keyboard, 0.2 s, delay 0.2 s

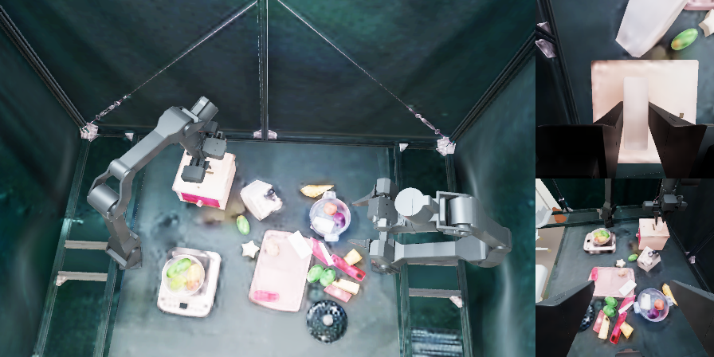R 197 1004 292, -76 64 14, 19 1 98, 86. L -178 1205 535, 25 97 -5, -23 1 -97, 19. Camera 1349, -1 93 37, 100 1 0

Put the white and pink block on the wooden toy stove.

L> f3 x12
